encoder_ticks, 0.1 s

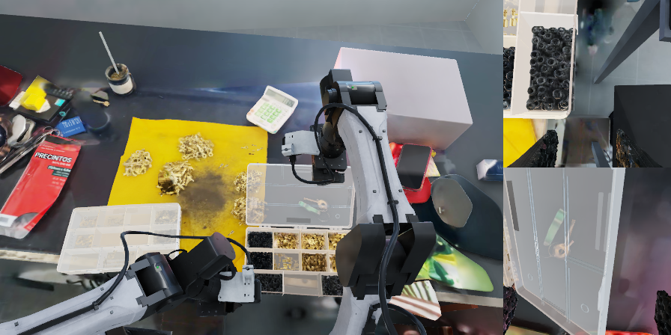R joints 7 121 122 -88 1 -86, 412 -178 179, 7 0 -100, 100 6 7, 91. L joints -51 68 37 -32 20 29, 123 -13 85, 0 -54 -84, -100 -7 5, 40. Camera 42 -37 800, 49 2 -87, 9 -100 2
2127,3420,3442,1050,2056,1064,91,1466,2822,2465,1689,2270,2377,40

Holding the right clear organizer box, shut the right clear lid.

2127,3420,3442,1050,2056,1064,91,1453,2841,2445,1812,2279,2354,40
